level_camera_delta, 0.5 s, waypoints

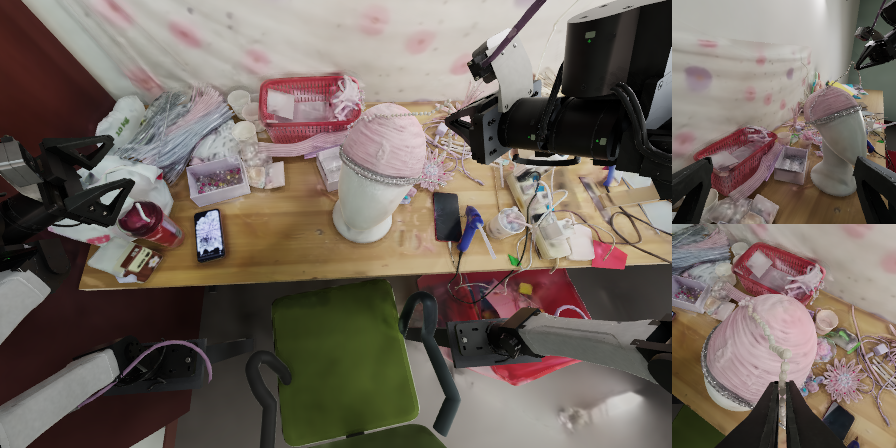R 187 314 286, -43 65 63, 82 -1 57, 4. L -334 362 236, 82 -12 56, 57 -2 -82, 90. Camera 714, 2 93 35, 100 -3 0

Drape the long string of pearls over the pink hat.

R516557497502504502496 L500500500500500500500
